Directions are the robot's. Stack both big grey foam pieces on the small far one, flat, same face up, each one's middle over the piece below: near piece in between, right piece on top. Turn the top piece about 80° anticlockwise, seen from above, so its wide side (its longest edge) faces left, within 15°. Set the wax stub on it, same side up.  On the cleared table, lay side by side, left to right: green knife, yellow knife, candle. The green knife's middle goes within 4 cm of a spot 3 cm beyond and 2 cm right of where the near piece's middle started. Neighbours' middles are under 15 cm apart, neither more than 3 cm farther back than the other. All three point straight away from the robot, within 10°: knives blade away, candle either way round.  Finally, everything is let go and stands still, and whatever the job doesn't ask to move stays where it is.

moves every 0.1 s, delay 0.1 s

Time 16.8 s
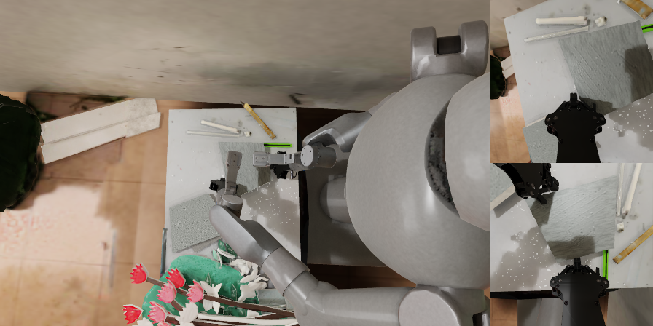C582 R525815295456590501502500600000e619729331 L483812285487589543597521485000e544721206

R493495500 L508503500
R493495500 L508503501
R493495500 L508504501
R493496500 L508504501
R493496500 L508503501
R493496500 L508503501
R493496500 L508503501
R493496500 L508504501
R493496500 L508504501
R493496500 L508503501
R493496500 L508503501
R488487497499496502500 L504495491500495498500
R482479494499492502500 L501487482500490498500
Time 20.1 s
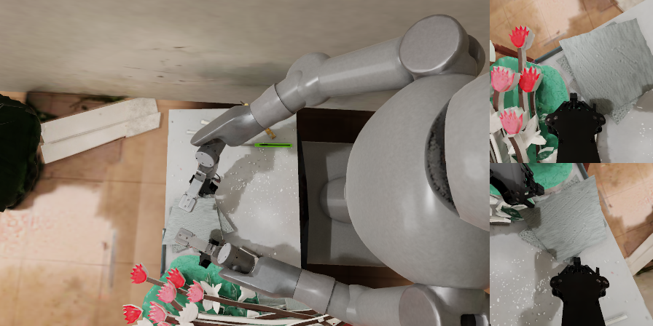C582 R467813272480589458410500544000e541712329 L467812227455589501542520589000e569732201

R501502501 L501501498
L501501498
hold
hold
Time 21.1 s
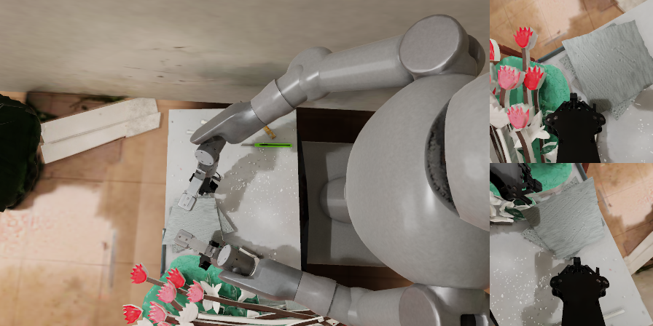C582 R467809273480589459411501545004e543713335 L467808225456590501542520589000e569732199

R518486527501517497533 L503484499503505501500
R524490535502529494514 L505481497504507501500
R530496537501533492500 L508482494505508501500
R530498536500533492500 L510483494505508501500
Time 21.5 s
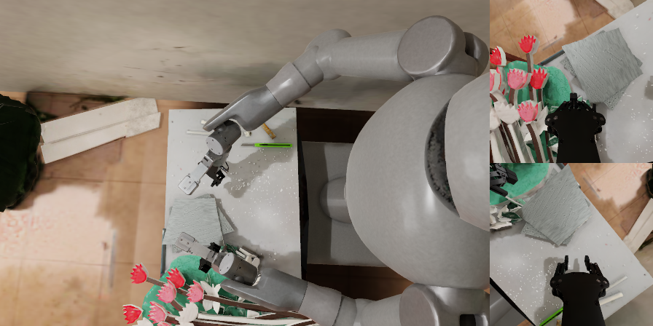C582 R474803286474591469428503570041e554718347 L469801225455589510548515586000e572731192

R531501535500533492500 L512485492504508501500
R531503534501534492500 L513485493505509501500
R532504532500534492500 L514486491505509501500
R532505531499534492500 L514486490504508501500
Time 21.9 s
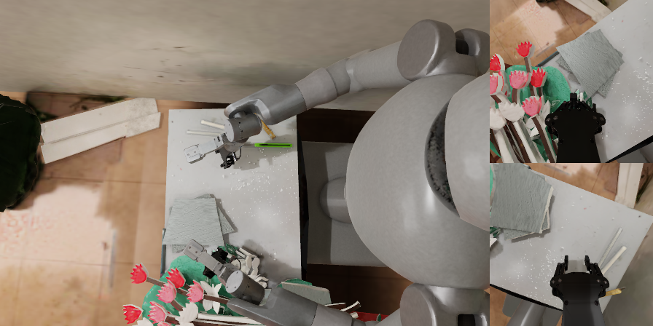C582 R486803303472595487478507597041e576730340 L475794223456587525560508580000e576726179

R530506535501534492500 L514487491504508501500
R530506534501534492500 L514487492505508501500
R530508532500534492500 L514487491505508500500
R529510531500534492500e515501470 L514487491504508501500
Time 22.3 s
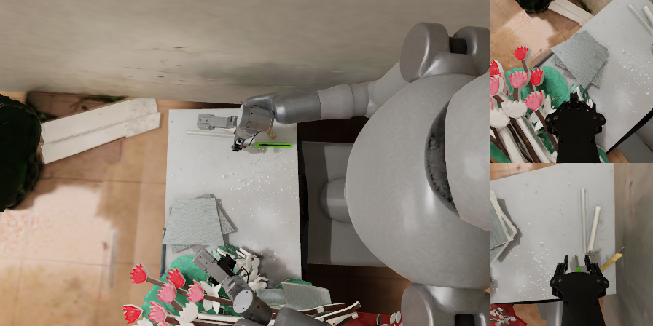C582 R497805318479598501522504597041e587734329 L480789221459584535568503573000e580722170

R522511523500528494500e507500488 L510489492503506501500
R515511519501520496500 L508492495502504500500
R507506508500509498500 L503495497
R503502501 L500498499
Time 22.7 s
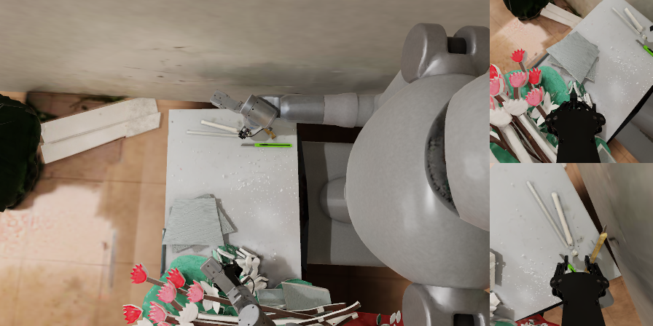C582 R504808327488599507555501584041e590734321 L484785219462582542574500567000e583718164

hold
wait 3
R500507498501516501500
R501515496501531501500
R503518493500524500500
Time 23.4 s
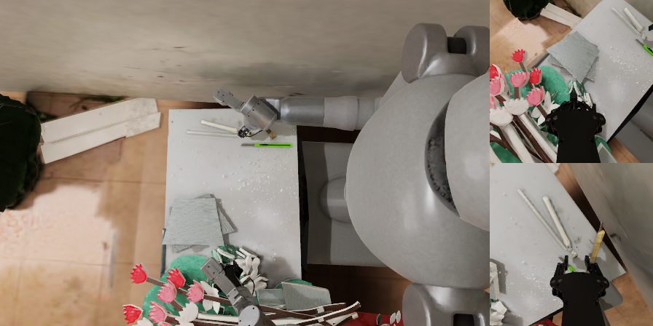C582 R505811327488599510568501573041e590734319 L484785219462582542574500567000e583717164

R500515496500513500500e496501507
R499514500500505500500e497502519
R499515505
R498510502
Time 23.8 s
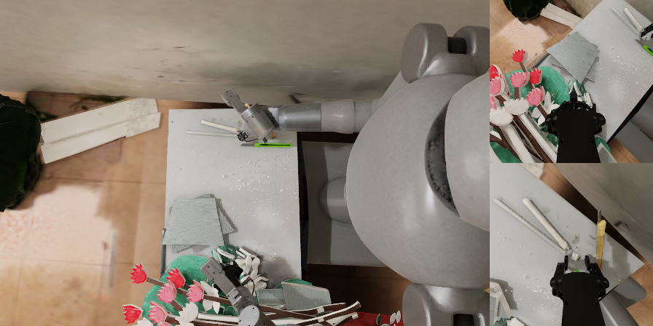C582 R506818325490599511580501560041e589734318 L484785219462582542574500567000e583717164

R499505502
R498503502e499501516
R498503502e498501519
R498501505
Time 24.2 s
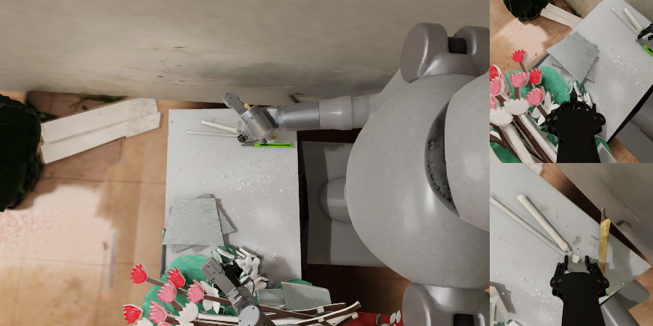C582 R505820325490599511580501560041e588734322 L484785219462582542574500567000e583717164

R500500503
hold
hold
hold
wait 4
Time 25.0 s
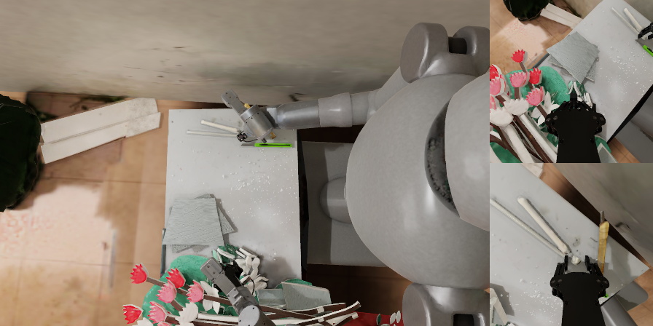C582 R505820326490599512580501560041e588734324 L484785219462582542574500567000e583717164

hold
R500501500
hold
R500503500500500500465
R500504500500500500465e498500511
R501503501500500500477e499500511
R501502501501499500485
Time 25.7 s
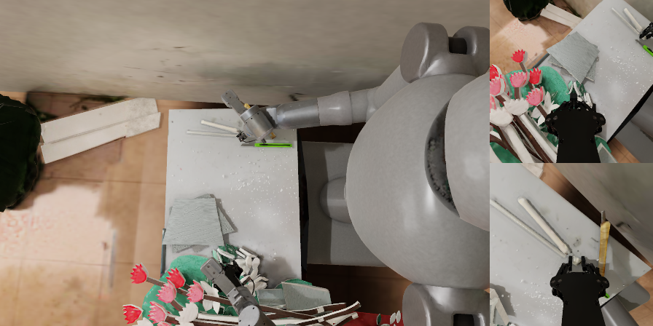C582 R505821326490599512580501560022e588734326 L484785219462582542574500567000e583717164

R502500501501500499485
R502498501500500499485
R500490498
R497482495e502500506
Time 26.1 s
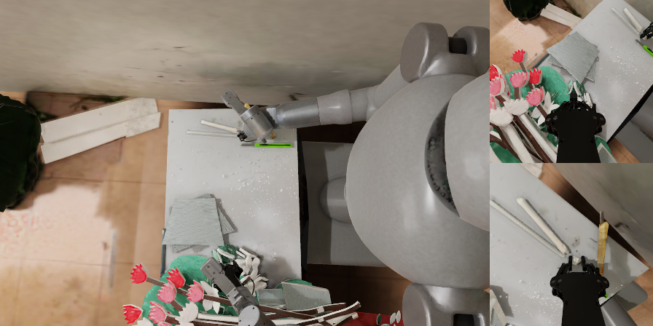C582 R506819326491599513580500560022e588734327 L484785219462582542574500567000e583717164

R491476483499494502490e499500507
R485472477501486504490
R480475468500477506490
R478479465500471507490
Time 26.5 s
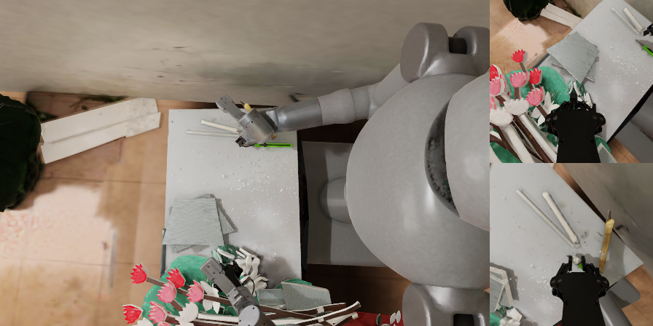C582 R502811318486599510571502570022e587734329 L484785219462582542574500567000e583717164

R478484465500470507490
R477486464500470507490
R477488464500469507490
R477490464501469506490
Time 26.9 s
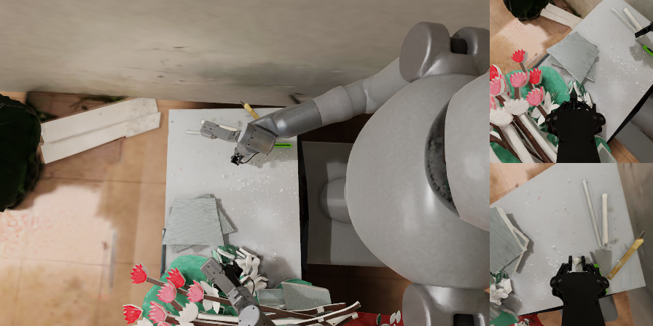C582 R494805303475597500533509594022e583733333 L484785219462582542574500567000e583717164

R477492465501470506490
R476493464500469507490e462486521
R476494466501469507490e458482520
R475495469502469508490
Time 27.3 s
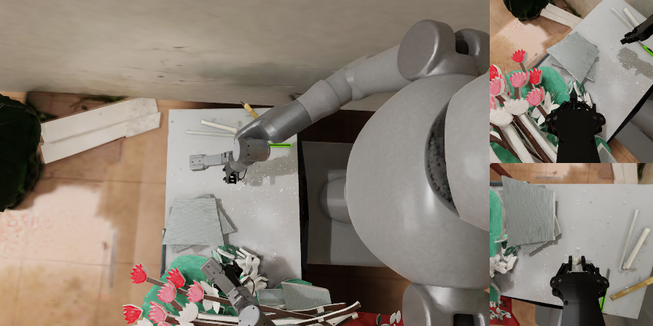C582 R486803286469594486487511599022e570729340 L484785219462582542574500567000e583717164

R475495466501469508490
R475497467501470507490
R474497466502470507490
R474498465502470508490
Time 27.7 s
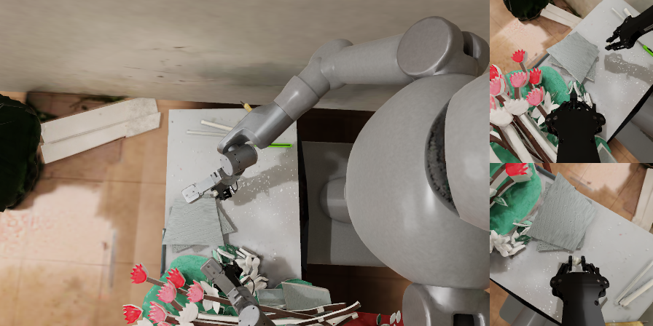C582 R478803271470591471444508583022e553719341 L484785219462582542574500567000e583717164

R474500464501473508490
R475504465501476506490
R481507473501487503490
R485509482501497502490
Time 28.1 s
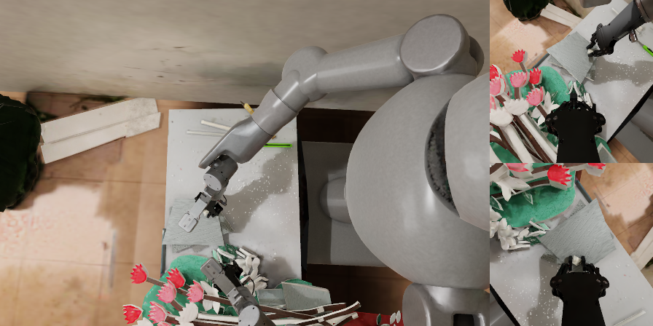C582 R470805256475589461418502558022e539710330 L484785219462582542574500567000e583717164

R493511491
R498509496
R499505500
R501501499
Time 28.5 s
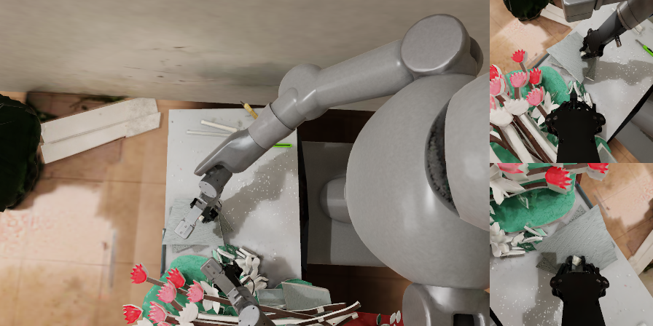C582 R467809253474589461418501557022e538709320 L484785219462582542574500567000e583717164

hold
hold
hold
hold
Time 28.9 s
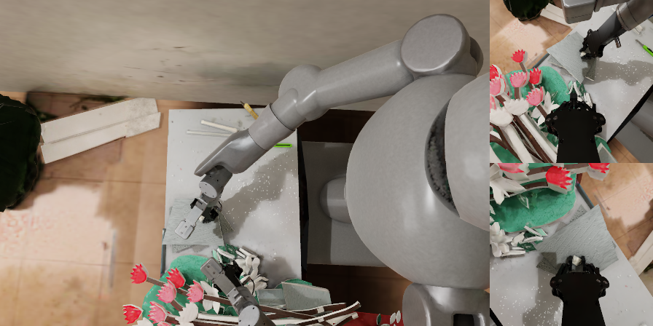C582 R467809253475589461417501556022e538709319 L484785219462582542574500567000e583717164

R500499500501500500516
R500497500500500500516
R499489499500499500513
R499483500
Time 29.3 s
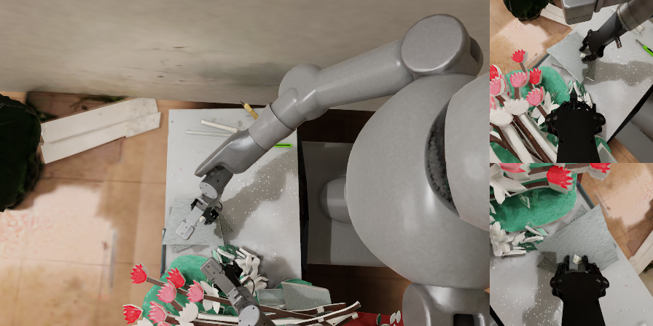C582 R468809253475589462417501556036e538709321 L484785219462582542574500567000e583717164

R500475502
R503472506
R507474512499500501495
R511476515499500501495
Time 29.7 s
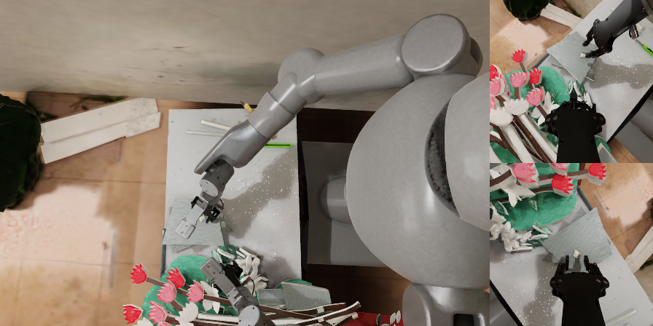C582 R469800255475589462417501556037e537708330 L484785219462582542574500567000e583717164

R508488511
R503497503
hold
hold
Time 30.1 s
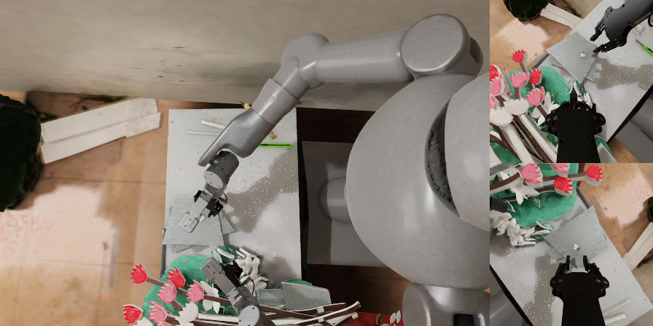C582 R472795258475589462417500556033e539709338 L484785219462582542574500567000e583717164

hold
R503500497499501499500e502502500
R510502492497502499500e507508500
R520505486495504498500e515516500
R529508482493506496500e524524500
R535508482492509495500e532529500
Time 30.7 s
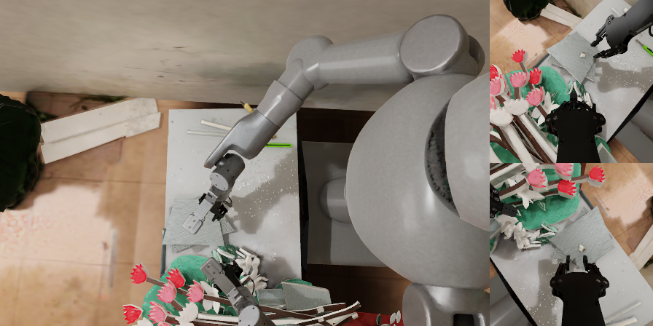C582 R478796253474587457420506560033e545714338 L484785219462582542574500567000e583717164

R537507486491512494500e540531501
R537507493491514493500e548532501
R534507506493517494500e555530501
R532509520495520494500e561526501
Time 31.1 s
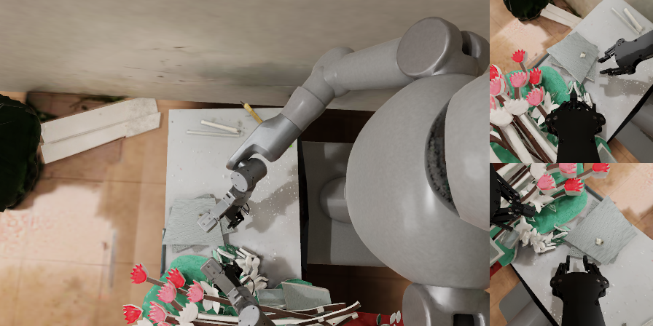C582 R489798251471584454433517572033e560724338 L484785219462582542574500567000e583717164

R531512536498522493500e565521501
R532515551501524492500e567515501
R534517563504524493500e567508501
R538519572507523493500e566502501
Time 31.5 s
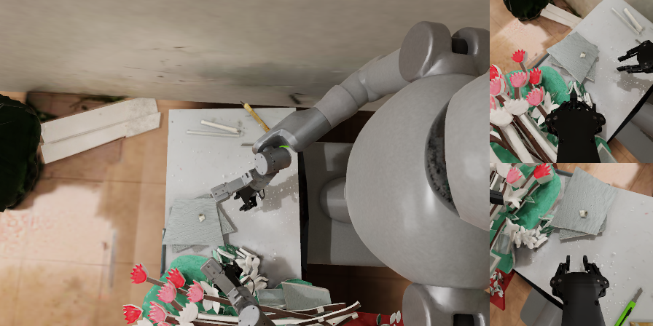C582 R500802268464586464461522590033e585732339 L484785219462582542574500567000e583717164

R541518578509521493500e561497501
R543515578511519493500e555492501
R542511572511516493500e547490501
R538506560510513494500e538490501
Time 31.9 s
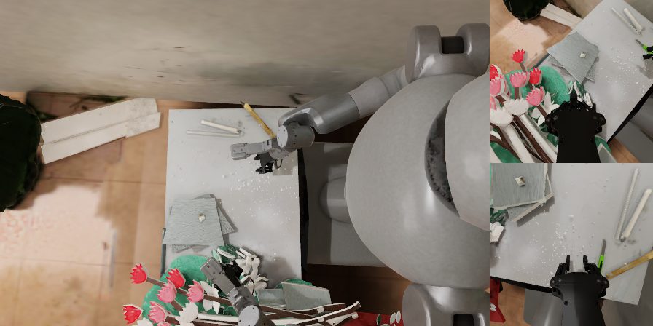C582 R517808303466593490494508599033e610730340 L484785219462582542574500567000e583717164

R530503547508509496500e528491501
R519502527504505498500e517494500
R508501511502502499500e507498500
R502500502
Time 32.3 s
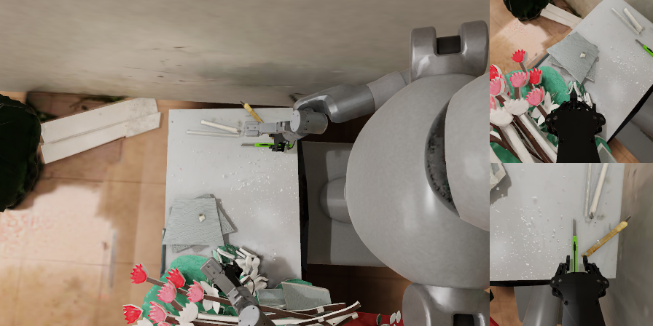C582 R525809316469595500503501600033e618728340 L484785219462582542574500567000e583717164

hold
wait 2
R491508496497500492500
R483516494495499484500
R477514497496500490500
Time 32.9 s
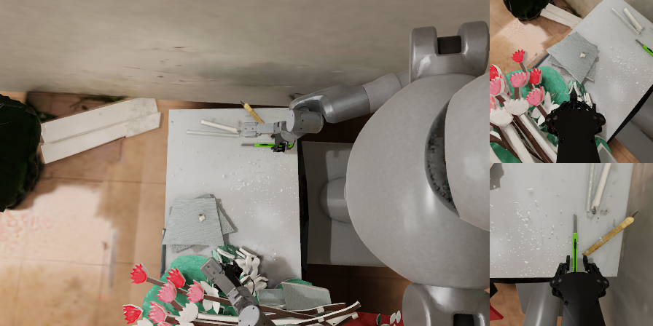C582 R525813315482598497502504600033e613730339 L484785219462582542574500567000e583717164

R484513499498500495500e471505508
R495516500e482500515
R495516503
R498511501500500501473
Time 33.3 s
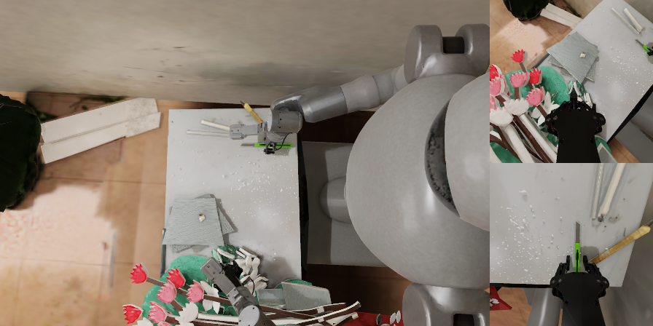C582 R521818315486599495502506600033e603732339 L484785219462582542574500567000e583717164

R499506501500500501473
R499504501500500500483e494498511
R499504501500500500494e493498513
R501503502501500499494
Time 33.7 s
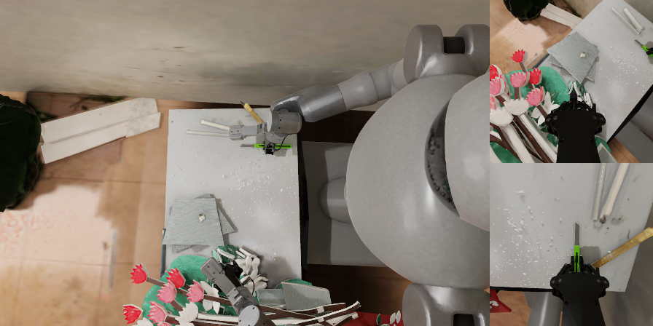C582 R520820314485599494502507600012e601732342 L484785219462582542574500567000e583717164

R502502502501500499494
R502490496e500499503
R502479490e502500499
R498474466
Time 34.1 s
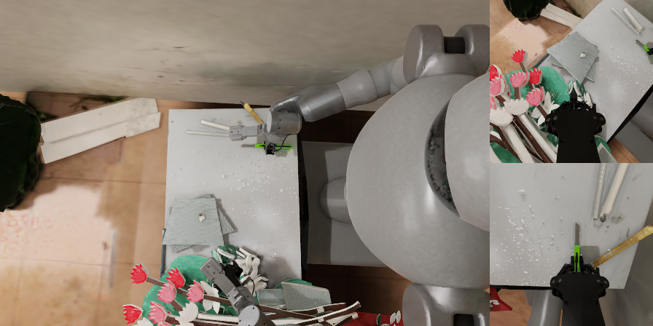C582 R521816313486599495502505600012e601732340 L484785219462582542574500567000e583717164

R499475444499501501490
R500482429
R501491428498501500490e488503464
R501498429e480502472
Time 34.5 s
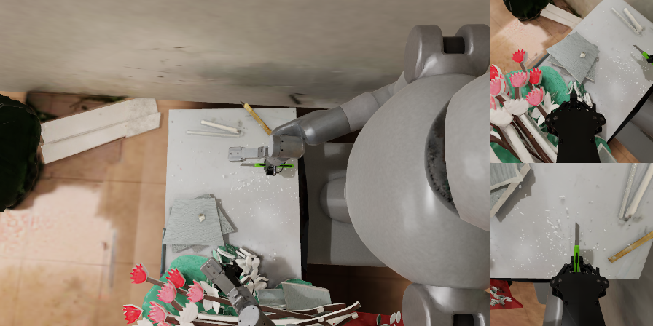C582 R521810292486599495504505600012e601733328 L484785219462582542574500567000e583717164

R497501432500500500490
R497508431
R498513432499501501490
R498519450e470496482
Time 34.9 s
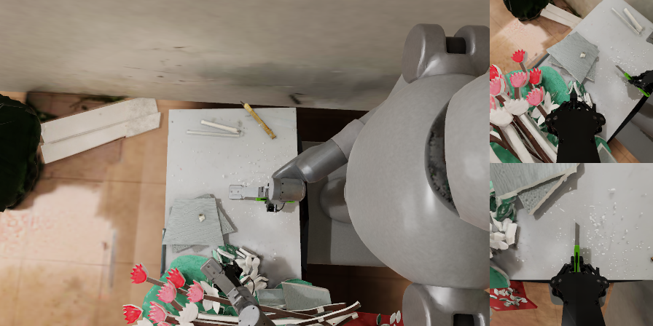C582 R521812265486599495506506600012e593733315 L484785219462582542574500567000e583717164

R498522467e465497496
R495517490
R495511499
R497505501
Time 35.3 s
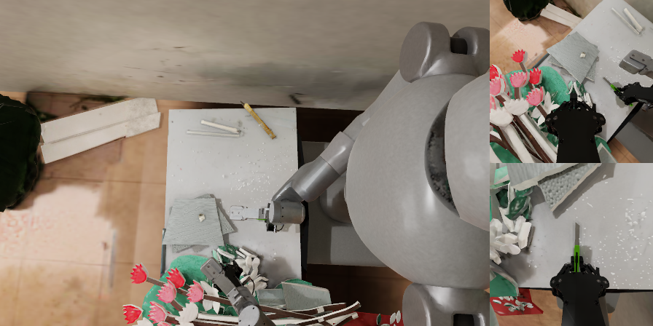C582 R521820253486599494506507600012e583732311 L484785219462582542574500567000e583717164

R498502501e493500503
R500502502e494500504
R500502503
R500502503
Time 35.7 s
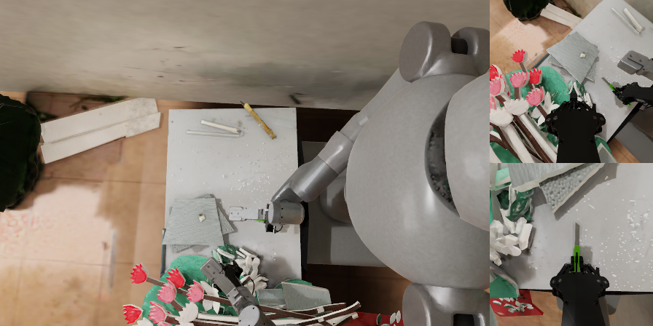C582 R521820252485599494506507600012e582732312 L484785219462582542574500567000e583717164

R500502503
R500502503
R500502503
R500502503
R500502503
R500502503
R500502503
R500502503
R500500503501500499516
R500499503501500499516
R500491501500500500513
R499482499e497501508
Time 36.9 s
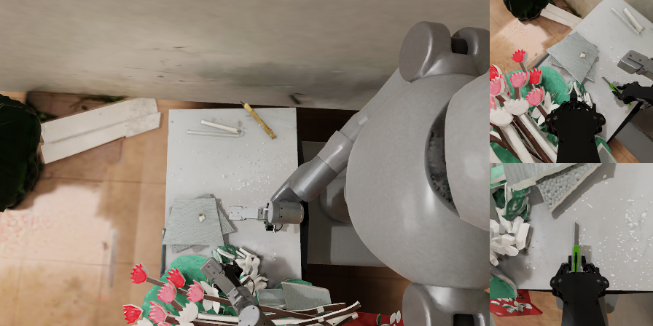C582 R521820253486599495505505600025e582732313 L484785219462582542574500567000e583717164

R498477513499502501500e502503520
R493474531501503502500
R495479549501510502509
R495484560500517504509
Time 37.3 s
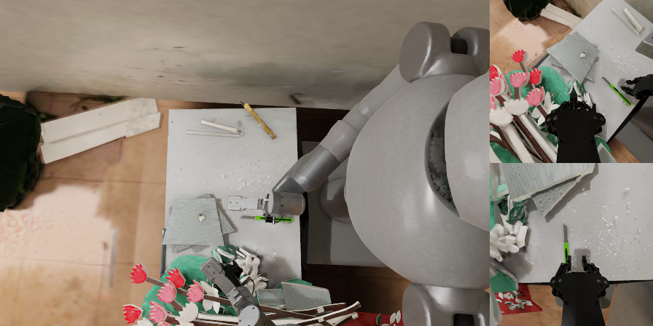C582 R520811262485599497510505599028e584733321 L484785219462582542574500567000e583717164

R496490568501520504506
R497493568501519503500
R496495568501519503500
R495495569502520504500
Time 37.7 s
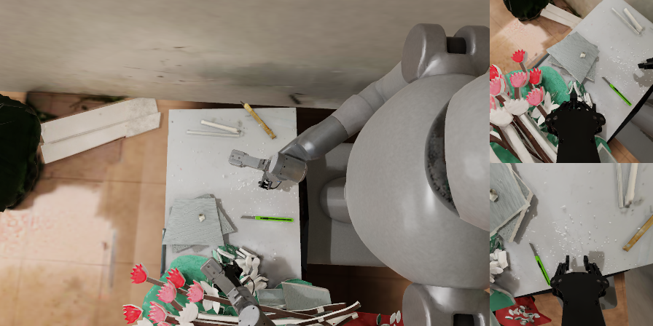C582 R517807294479598504540504592035e596733335 L484785219462582542574500567000e583717164

R496497568502519504500
R496499568501519504500
R496501569501520504500e521496507
R496502569502520504500e518497501
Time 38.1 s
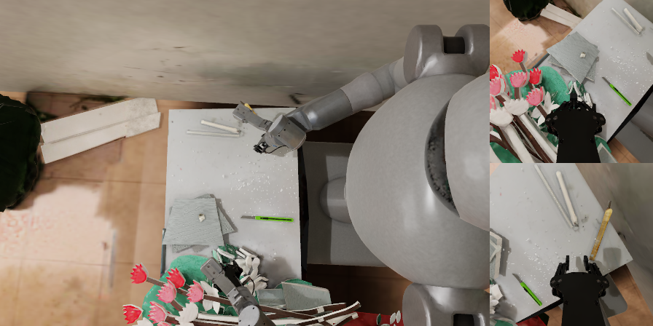C582 R515806323475596514564506577035e603731343 L484785219462582542574500567000e583717164

R499506551501515502500
R498509538501511502500
R499506518500506501500
R501502505
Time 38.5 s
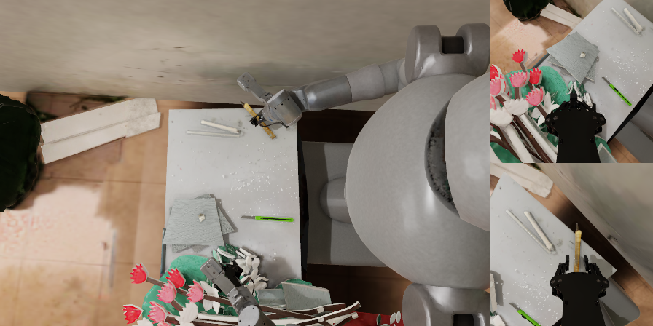C582 R514809339475595519575506565035e606730344 L484785219462582542574500567000e583717164

hold
hold
R502508496500500497500
R504516493499499494500
R500517493499498495500
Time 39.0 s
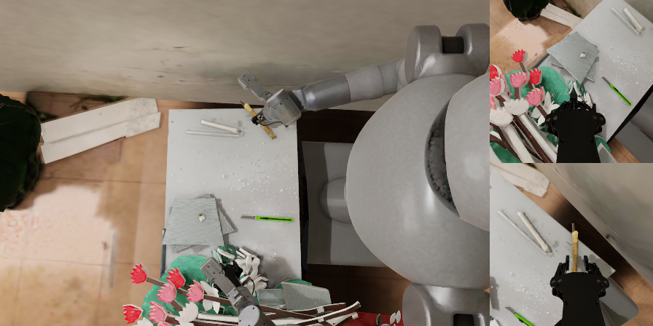C582 R515811339479596519576504565035e605731344 L484785219462582542574500567000e583717164

R498515496
R497515497e494503491
R498516499e495503490
R498511499500501500472
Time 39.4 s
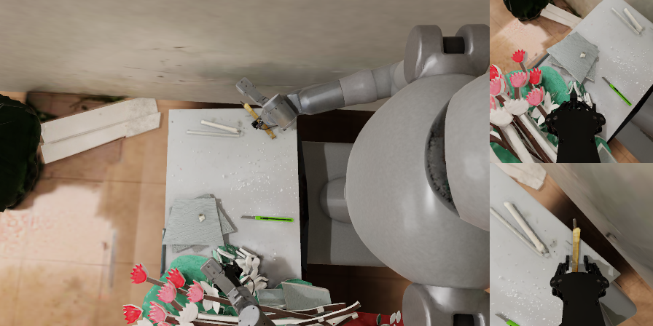C582 R516818337482597518575502566035e602732342 L484785219462582542574500567000e583717164

R498505500500501500472
R497502499500500500482
R498501499500500500491
R499501499500500500491
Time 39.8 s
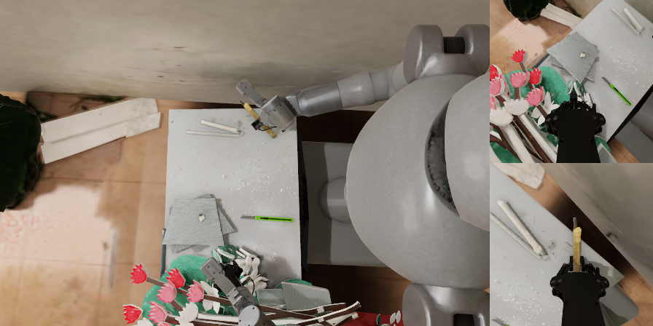C582 R515821337482597518575501566018e601732340 L484785219462582542574500567000e583717164

R500500499500500500491
R500489494
R501478488
R502474466499491501490e511501486
R505476449499483501490e512501484
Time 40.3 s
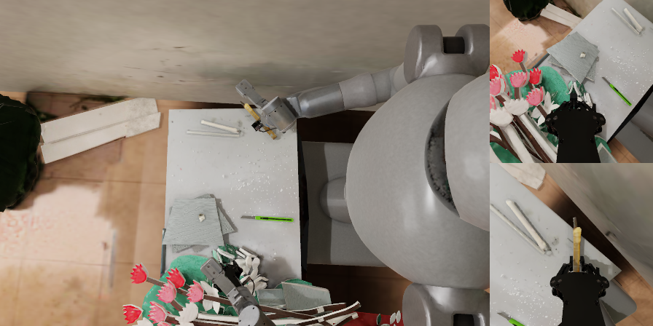C582 R516814332481596519572500570018e603732338 L484785219462582542574500567000e583717164

R508484438499480500490
R508489438499479500490
R508494437499478500490
R508498437500478501490
